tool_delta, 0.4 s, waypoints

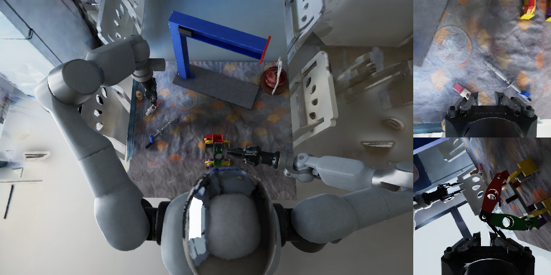R 85 1055 287, -97 13 22, 1 88 -48, 15. L -227 1073 515, 7 99 -16, 2 -16 -99, 31. Camera 1217, -1 95 31, 100 1 0

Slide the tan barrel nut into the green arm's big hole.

R500500500500500500499 L394402527518492502499
